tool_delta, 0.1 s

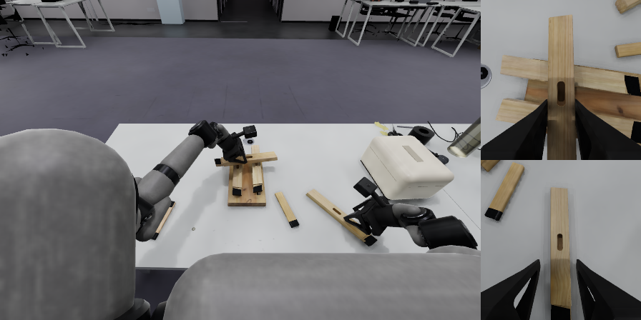R 352 553 294, -36 82 45, 79 1 61, 50. L 15 533 520, 57 82 8, 15 -1 -99, 34. Base. Camera 613, 0 72 69, 100 0 0

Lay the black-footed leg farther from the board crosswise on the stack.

R500500500500500500501 L502499502497500504486 B500500500
